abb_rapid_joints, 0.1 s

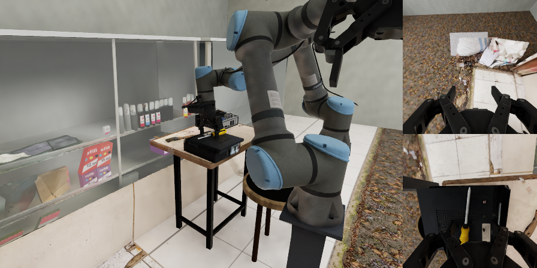R joints -43 -118 -94 -63 95 -32, 497 65 64, -11 2 -99, 97 -19 -11, 88. L joints 43 -54 -109 -85 72 41, -58 682 427, 0 49 -87, 100 -1 -1, 87. Camera -31 1000 469, 49 -80 -34, -85 -52 0
T_ROB_R: MoveAbsJ [-43.4,-118.1,-93.8,-63.4,95.4,-32.4], vmax, fine, tool0;
T_ROB_R: g_MoveTo 87.6;
T_ROB_L: MoveAbsJ [43.2,-54.2,-109.1,-85.2,72.1,40.6], vmax, fine, tool0;
T_ROB_L: g_MoveTo 87.0;

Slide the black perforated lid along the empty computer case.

T_ROB_R: MoveAbsJ [-42.6,-117.1,-95.3,-62.7,95.5,-31.5], vmax, fine, tool0;
